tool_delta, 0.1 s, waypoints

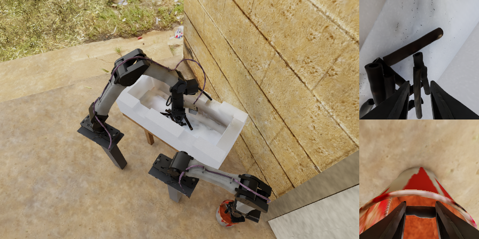R 306 1292 178, 13 99 0, 9 -1 -100, 39. L -2 969 588, 5 93 -37, 0 -38 -93, 28. Camera 1401, 0 85 52, 100 0 0

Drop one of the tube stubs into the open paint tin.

R487493517501499500498 L499499513498499500499
